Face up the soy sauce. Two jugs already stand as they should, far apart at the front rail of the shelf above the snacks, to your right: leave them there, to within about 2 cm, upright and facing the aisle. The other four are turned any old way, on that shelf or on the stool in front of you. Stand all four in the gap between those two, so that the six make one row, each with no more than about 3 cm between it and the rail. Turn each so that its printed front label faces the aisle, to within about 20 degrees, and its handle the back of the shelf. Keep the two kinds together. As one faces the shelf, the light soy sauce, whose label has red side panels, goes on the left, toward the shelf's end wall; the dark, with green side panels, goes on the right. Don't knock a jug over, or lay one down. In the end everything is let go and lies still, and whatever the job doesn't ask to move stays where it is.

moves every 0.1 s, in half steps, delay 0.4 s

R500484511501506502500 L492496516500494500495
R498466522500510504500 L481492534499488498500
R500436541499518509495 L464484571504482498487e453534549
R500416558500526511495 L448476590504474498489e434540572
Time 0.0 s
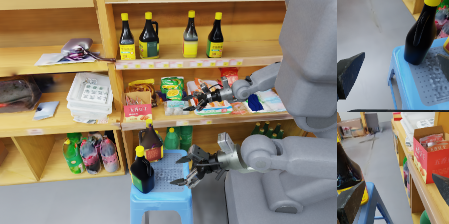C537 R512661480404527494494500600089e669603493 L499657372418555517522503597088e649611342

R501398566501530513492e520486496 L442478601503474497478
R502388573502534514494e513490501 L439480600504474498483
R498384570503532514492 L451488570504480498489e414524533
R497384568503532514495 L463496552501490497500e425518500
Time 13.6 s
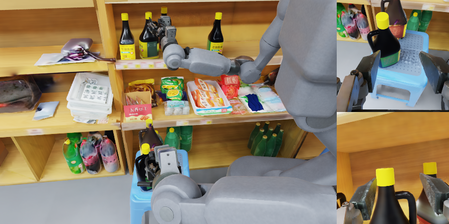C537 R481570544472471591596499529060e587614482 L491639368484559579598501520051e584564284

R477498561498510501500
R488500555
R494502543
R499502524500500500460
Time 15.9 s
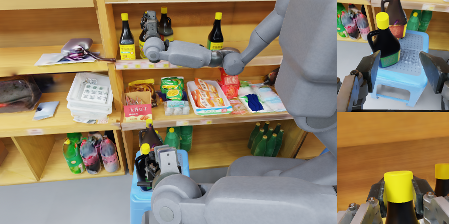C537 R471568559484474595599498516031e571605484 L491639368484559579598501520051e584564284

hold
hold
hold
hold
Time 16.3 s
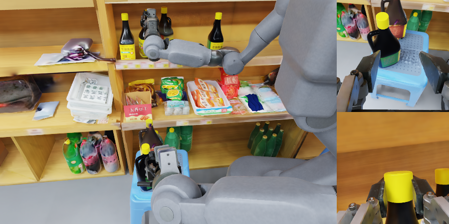C537 R472566559484472595599499516031e570605484 L491639368484559579598501520051e584564284

hold
R509500494500492500490
R517500489500484500490
R517504489499472498490
R509508490499464498490
R505504496500458500490
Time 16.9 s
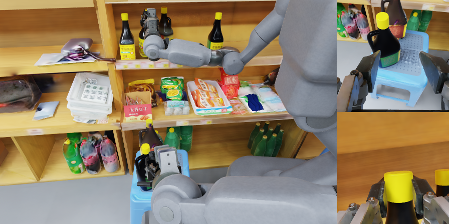C537 R472565559483472594598499518031e574606485 L491639368484559579598501520051e584564284

R498502501500454500490e601516578
R501500508501458502490e595504580
R502496510503462501490
R501498508500462500490
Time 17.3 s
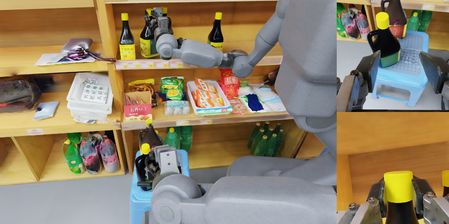C537 R471565556459473587591498542031e587612492 L491639368484559579598501520051e584564284

R505498511500466500490
R506494510501468502490
R503494507499466503490
R504494505499466503490
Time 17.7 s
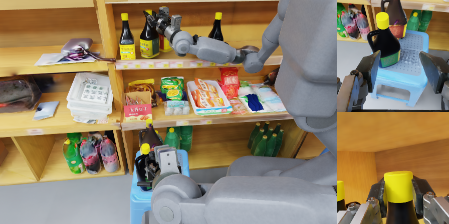C537 R469566556434473571574498568031e604612505 L491639368484559579598501520051e584564284

R505492502501468502490
R506492500501470502490
R506494500499470503490
R508502503499480503490
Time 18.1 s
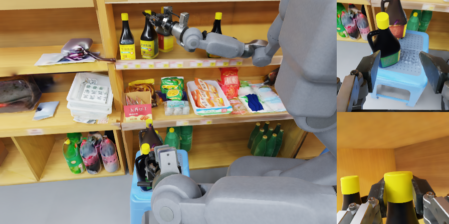C537 R467566555418474551554499584031e616608515 L491639368484559579598501520051e584564284

R509512511499490503490
R507518512497496503490
R507514512
R505510513498500501523
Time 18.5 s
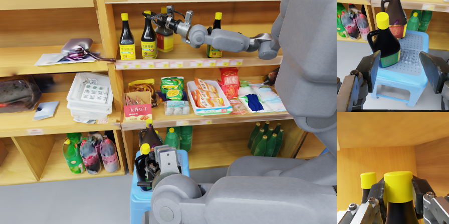C537 R467567552409473533535498594031e624604521 L491639368484559579598501520051e584564284

R505510511498500501523
R505510511497502499519
R501522508496502495507
R501520508
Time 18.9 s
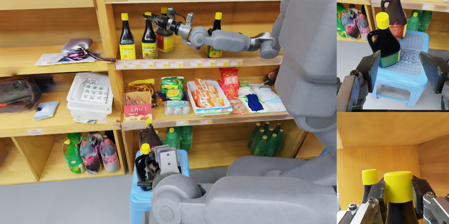C537 R467568552409472530532498595032e625603522 L491639368484559579598501520051e584564284

R501520508
R502518506
R502514506
R502508504
